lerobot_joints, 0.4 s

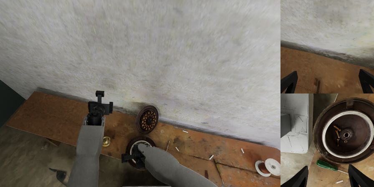R joints -5 -15 56 92 69 -48 77, 307 59 196, 1 1 -100, 99 11 1, 59. L joints -6 8 1 -96 0 39 0, 595 294 333, 78 9 -62, 1 -99 -13, 89. Torso joints -194. Base. Camera 162 59 1063, 57 0 -82, 0 -100 -1
{"right_j1.pos": -5.0, "right_j2.pos": -15.5, "right_j3.pos": 56.4, "right_j4.pos": 91.9, "right_j5.pos": 68.8, "right_j6.pos": -47.8, "right_j7.pos": 77.2, "right_grip.pos": 65, "left_j1.pos": -5.9, "left_j2.pos": 7.7, "left_j3.pos": 1.1, "left_j4.pos": -96.5, "left_j5.pos": 0.4, "left_j6.pos": 39.2, "left_j7.pos": -0.3, "left_grip.pos": 99, "t1.pos": -193.7, "forward.pos": 0.0, "left.pos": 0.0, "turn_left.pos": 0.0}

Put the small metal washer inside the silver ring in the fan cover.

{"done": true}
